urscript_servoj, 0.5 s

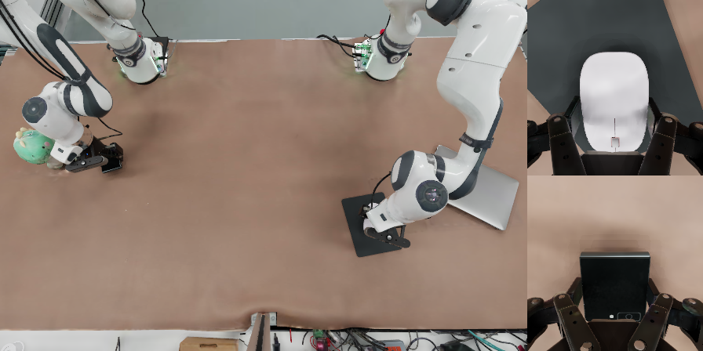R joints -17 14 8 -148 -4 164 -21, 439 -585 19, 0 1 -100, 30 -96 -1, 72. L joints -5 43 -8 -93 8 136 2, 669 394 28, -2 1 -100, -33 -95 0, 62. Camera 826 27 938, -33 -2 -94, 0 100 -2
servoj([-0.3003, 0.2436, 0.1382, -2.5878, -0.0767, 2.8549, -0.3691]) # right
rq_move(38) # right
servoj([-0.0898, 0.7458, -0.1419, -1.6282, 0.1412, 2.3652, 0.0435]) # left
rq_move(69) # left

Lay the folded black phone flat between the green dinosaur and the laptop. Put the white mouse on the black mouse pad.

servoj([-0.2770, 0.2751, 0.1095, -2.5802, -0.1120, 2.8775, -0.3445]) # right
rq_move(158) # right
servoj([-0.0958, 0.7831, -0.1369, -1.5966, 0.1452, 2.3885, 0.0410]) # left
rq_move(190) # left
